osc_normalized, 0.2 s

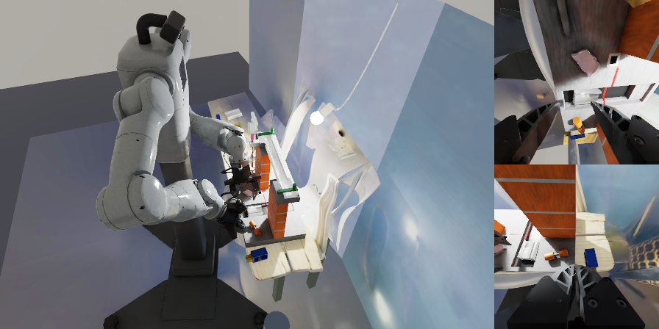R 256 -251 127, 57 11 -82, 19 -98 0, 0. L 262 -64 74, 16 -34 -93, 98 16 11, 55. Camera 272 -894 1058, -1 73 -69, 100 1 0

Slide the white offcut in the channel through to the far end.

[0.000, 0.183, -0.078, 0.000, 0.027, 0.000, 1.00, -0.235, 0.219, 0.034, -0.010, 0.064, -0.070, -0.41]
